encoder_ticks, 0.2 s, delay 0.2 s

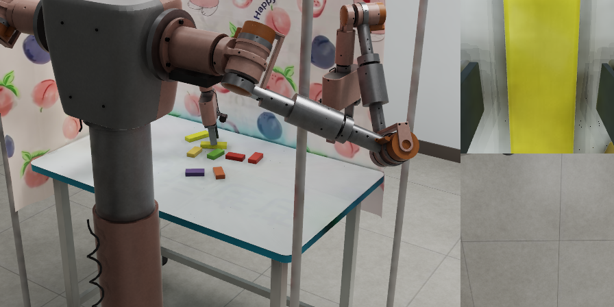R joints 142 -40 -95 -118 90 148 -39, 260 -488 325, -1 -1 -100, 100 -2 -1, 78. L joints -134 -94 146 -52 -36 76 16, 601 143 34, 7 -13 -99, -86 -51 1, 46. Camera -1244 -1203 1015, 75 52 -41, 57 -82 0
3665,1597,965,705,3075,3729,1599,78,523,976,3706,1460,1641,2914,2227,46

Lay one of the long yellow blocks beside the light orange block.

3665,1597,965,705,3075,3729,1599,78,524,965,3708,1497,1642,2889,2239,45
